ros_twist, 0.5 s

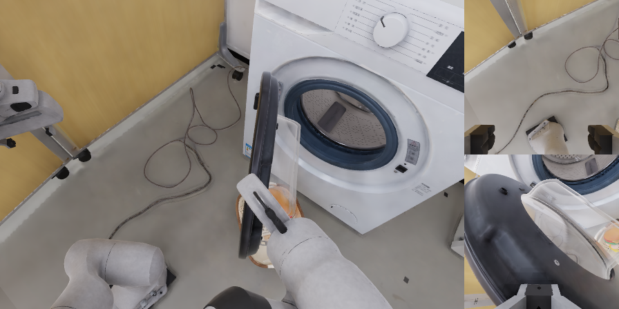R 279 -3 633, 41 69 -59, 4 -66 -75, 0. L 87 544 568, 1 1 -100, 87 -49 1, 78. Camera 108 -63 1121, 39 31 -87, 62 -78 0

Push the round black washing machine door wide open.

right_twist: {linear: {x: -0.068, y: 0.126, z: 0.002}, angular: {x: 0.03, y: 0.06, z: 0.09}}
right_gripper: {position: 0.000}
left_twist: {linear: {x: 0.000, y: 0.000, z: 0.000}, angular: {x: 0.00, y: 0.00, z: 0.00}}
left_gripper: {position: 0.078}
